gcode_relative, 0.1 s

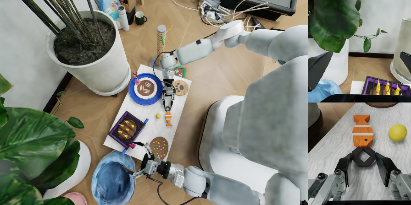R 341 -42 236, -30 81 -50, 94 35 1, 38. L 454 276 489, 100 -1 -1, -1 -100 4, 100. Camera 357 189 1068, 10 -27 -96, -94 -33 0

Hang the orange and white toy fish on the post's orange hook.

T1 G91 G1 X0.0 Y0.0 Z13.5 A0.0 B0.0 C0.0 S0.0
